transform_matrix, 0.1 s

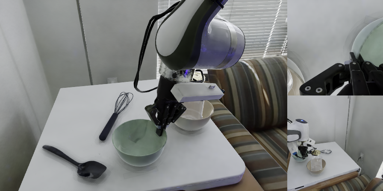R 608 143 68, 4 24 -97, 25 94 24, 5. Camera 321 471 447, 63 -58 -51, -69 -73 -2
matrix: -0.968 0.248 0.042 0.608 0.251 0.939 0.236 0.143 0.019 0.238 -0.971 0.068; gripper: 0.005

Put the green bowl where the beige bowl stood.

matrix: -0.966 0.254 0.054 0.611 0.260 0.942 0.211 0.142 0.003 0.218 -0.976 0.059; gripper: 0.034
